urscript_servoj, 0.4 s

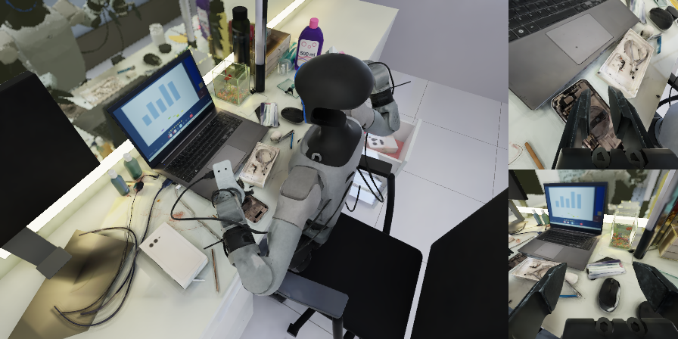R joints 31 -40 -87 -38 62 63 58, 164 -284 188, 88 36 -29, 36 -93 -5, 82. L joints 10 77 19 -45 -88 52 -13, 196 104 57, 36 -70 -62, -71 -64 29, 19. Camera -82 460 724, 31 -52 -80, -86 -52 0
servoj([0.5375, -0.6995, -1.5236, -0.6704, 1.0881, 1.1047, 1.0168]) # right
rq_move(0) # right
servoj([0.1782, 1.3490, 0.3233, -0.7858, -1.5358, 0.9067, -0.2253]) # left
rq_move(197) # left

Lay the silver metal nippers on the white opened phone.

servoj([-0.5339, 1.2644, -0.3098, -0.8517, -1.5274, 1.0357, -0.0799]) # left
rq_move(195) # left
